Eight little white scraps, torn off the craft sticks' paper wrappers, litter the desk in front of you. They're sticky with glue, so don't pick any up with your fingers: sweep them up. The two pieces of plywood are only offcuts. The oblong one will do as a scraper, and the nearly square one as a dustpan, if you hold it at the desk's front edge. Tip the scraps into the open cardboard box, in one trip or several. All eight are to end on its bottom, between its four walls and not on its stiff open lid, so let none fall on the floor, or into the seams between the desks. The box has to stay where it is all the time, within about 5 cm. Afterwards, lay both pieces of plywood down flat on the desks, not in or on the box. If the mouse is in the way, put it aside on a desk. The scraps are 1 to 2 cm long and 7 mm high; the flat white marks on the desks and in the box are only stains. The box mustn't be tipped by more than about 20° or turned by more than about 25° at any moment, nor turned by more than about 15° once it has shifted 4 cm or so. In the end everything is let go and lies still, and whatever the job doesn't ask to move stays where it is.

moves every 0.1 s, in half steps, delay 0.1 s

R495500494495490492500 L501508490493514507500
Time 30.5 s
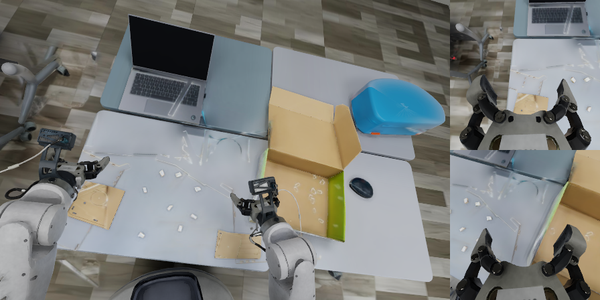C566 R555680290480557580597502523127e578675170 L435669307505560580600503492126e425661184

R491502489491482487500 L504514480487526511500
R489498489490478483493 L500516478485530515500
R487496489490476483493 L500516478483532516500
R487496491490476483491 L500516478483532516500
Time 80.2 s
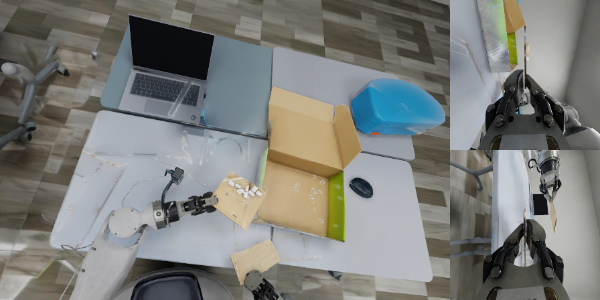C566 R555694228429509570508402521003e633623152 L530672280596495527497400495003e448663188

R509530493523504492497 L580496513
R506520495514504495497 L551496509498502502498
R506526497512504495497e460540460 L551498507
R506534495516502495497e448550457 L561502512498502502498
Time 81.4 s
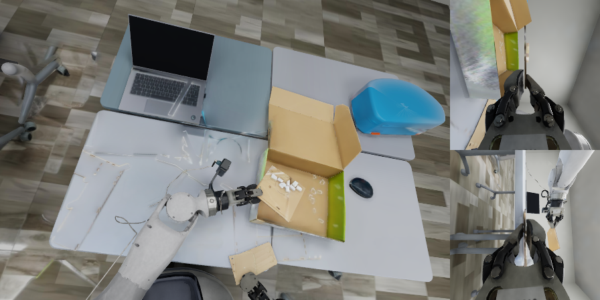C566 R556709226432499573502400500003e613643137 L563672287597509523509400502003e465653205

Re480506484 L538504515483500534498e502468546
Re474508478 L533506509487504535498
R506502501 L519502508492502521498
R506502499 L517504506492500519498
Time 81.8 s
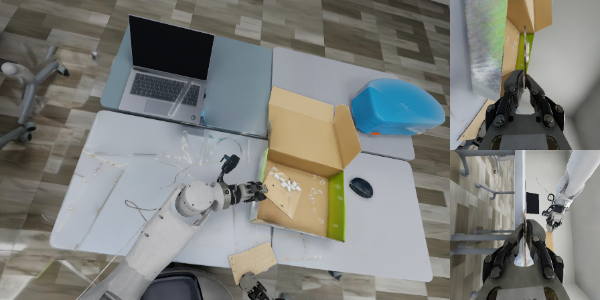C566 R556709226431499573502400500003e611644135 L569673289593530521528405512003e466649211

R504502498 L513514507488500523498
R504502498e478506484 L517506506492502521498
Re472508481 L510502503495502513498e502474526
R506502499 L508508501493500513498e500474524
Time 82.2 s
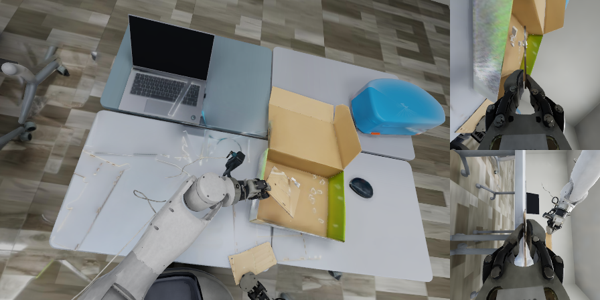C566 R556709226431499573502400500003e609645134 L571674290589542518539410518003e470643215

R504502500 L505516506494500519498
R502502498 L509510505494500519498
R502502498e481506488 L513506505492500519498
R502502498e475506486 L508506503495500513498
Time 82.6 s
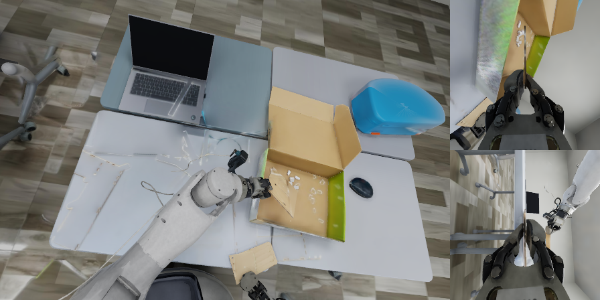C566 R556709226431499573502400500003e606646132 L573676291582555515550417524003e472638220

R504502500 L504502502
R504502500 L500506500e497492506
Le497494506
L496504502
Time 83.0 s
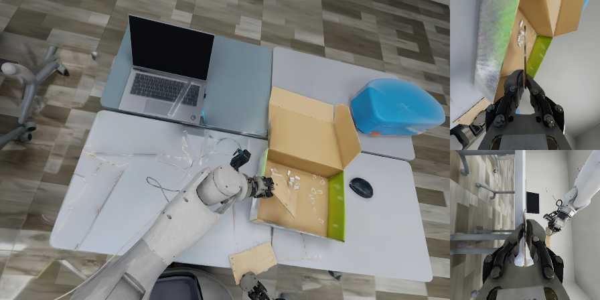C566 R556709226432499573502400500003e604646131 L574676291582556515552418525003e473635221

L498504500
L498502500
hold
hold
